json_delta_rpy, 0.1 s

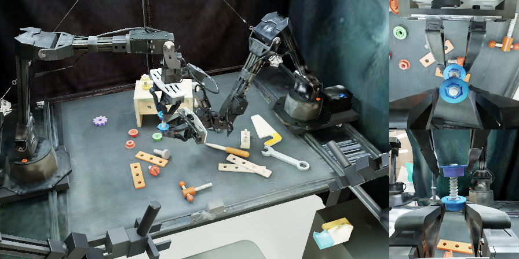R -88 85 154, -15 97 21, 99 15 -1, 23. L -89 82 210, 1 9 -100, -99 -17 -3, 33. Camera -948 278 831, 75 -26 -61, -32 -95 0

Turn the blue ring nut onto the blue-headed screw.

{"right": {"grip": 0.24}, "left": {"position": {"x": 0.8, "y": 1.1, "z": 0.9}, "rotation": {"roll": -0.2, "pitch": 0.8, "yaw": -12.7}, "grip": 0.00}}
